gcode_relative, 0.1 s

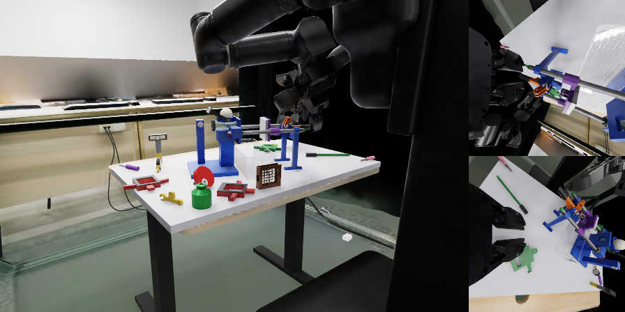R 468 -180 81, -33 50 -80, 93 34 -17, 23. L 285 -95 152, 56 -50 -66, 77 0 64, 29. Camera -407 690 313, 79 -55 -26, -57 -82 0

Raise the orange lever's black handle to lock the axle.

T1 G91 G1 X0.0 Y0.0 Z0.0 A0.0 B0.0 C0.0 S23.1
T2 G91 G1 X1.6 Y-3.3 Z-4.0 A0.1 B0.3 C0.1 S30.0
